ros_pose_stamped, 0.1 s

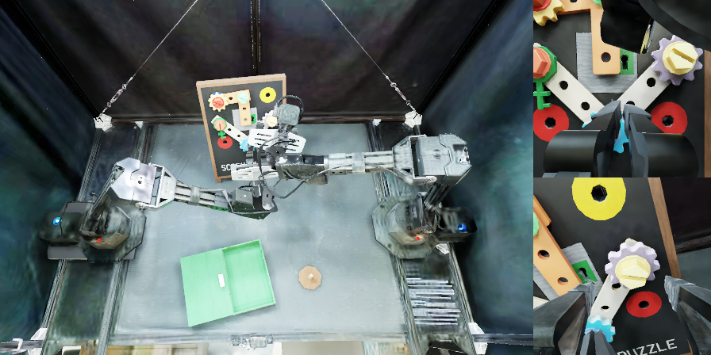R 244 -42 236, 90 10 -43, -3 -96 -29, 59. L 215 10 192, 99 13 -9, 12 -99 -3, 0. Camera -286 -20 962, 44 -1 -90, -1 -100 0
right_pose: {position: {x: 0.2437, y: -0.0424, z: 0.2358}, orientation: {x: -0.842, y: 0.089, z: -0.519, w: 0.115}}
right_gripper: {position: 0.0590}
left_pose: {position: {x: 0.2146, y: 0.0099, z: 0.1923}, orientation: {x: -0.738, y: -0.036, z: -0.671, w: 0.053}}
left_gripper: {position: 0.0000}

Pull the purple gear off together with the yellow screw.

right_pose: {position: {x: 0.2463, y: -0.0448, z: 0.2331}, orientation: {x: -0.843, y: 0.090, z: -0.519, w: 0.106}}
left_pose: {position: {x: 0.2176, y: 0.0091, z: 0.1940}, orientation: {x: -0.735, y: -0.036, z: -0.674, w: 0.056}}
